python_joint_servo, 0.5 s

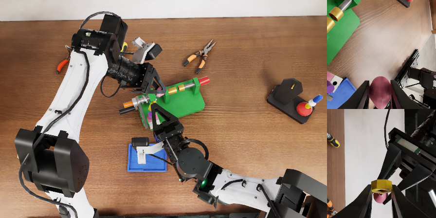R joints 59 91 29 64 32 -90, 292 53 223, 90 44 3, -2 -3 100, 21. L joints -14 112 104 -77 47 8, 348 40 226, -12 -73 -68, -35 -61 71, 22. Camera 39 34 883, 36 0 -93, -2 -100 -1
right.servo_j([1.030, 1.590, 0.501, 1.117, 0.566, -1.575])
right.gripper.move(0.021)
left.servo_j([-0.242, 1.958, 1.821, -1.342, 0.826, 0.131])
left.gripper.move(0.022)

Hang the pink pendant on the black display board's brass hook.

right.gripper.move(0.009)
left.servo_j([-0.236, 1.932, 1.783, -1.340, 0.827, 0.141])
left.gripper.move(0.008)
